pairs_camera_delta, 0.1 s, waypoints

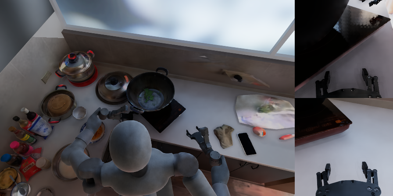R 324 231 1252, -31 -54 78, 94 -31 16, 70. L -78 153 1343, 92 14 36, 8 84 -53, 70. Camera 1235, -3 -53 -85

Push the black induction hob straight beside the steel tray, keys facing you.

R: position x=+0 y=+0 z=+0 rotation rx=+0.1 ry=+0.0 rz=-0.1 | L: position x=-8 y=-3 z=+2 rotation rx=-0.4 ry=-1.2 rz=-1.4
